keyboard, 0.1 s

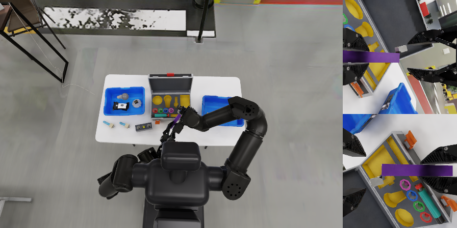R 77 1110 405, -6 86 51, -85 -31 43, 56. L 14 1173 316, 36 27 90, 84 32 -43, 21. Camera 1330, 0 95 32, 100 0 0

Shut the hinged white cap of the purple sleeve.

R> a3 f7 s6 L> x13
